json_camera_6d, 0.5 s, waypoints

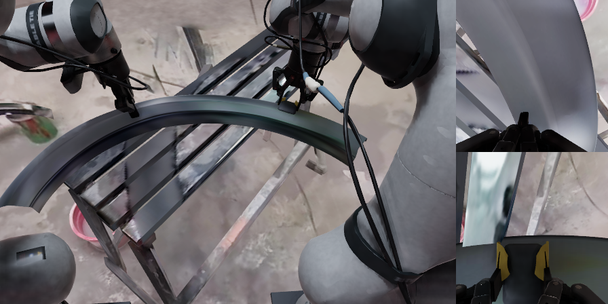R 177 -139 931, -16 74 66, 93 33 -15, 52. L -241 -100 821, 16 64 75, -19 -72 66, 0. Camera 1602, 4 -63 -78
{"right": {"position": [0.177, -0.139, 0.931], "rotation": [0.331, -0.586, 0.740, 0.931, 0.332, -0.153], "gripper": 0.052}, "left": {"position": [-0.241, -0.100, 0.821], "rotation": [-0.969, 0.248, -0.005, -0.189, -0.724, 0.664], "gripper": 0.000}}

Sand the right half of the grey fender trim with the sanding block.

{"right": {"position": [0.147, -0.148, 0.935], "rotation": [0.275, -0.590, 0.759, 0.949, 0.291, -0.118], "gripper": 0.011}, "left": {"position": [-0.239, -0.085, 0.830], "rotation": [-0.968, 0.250, -0.011, -0.190, -0.706, 0.682], "gripper": 0.000}}
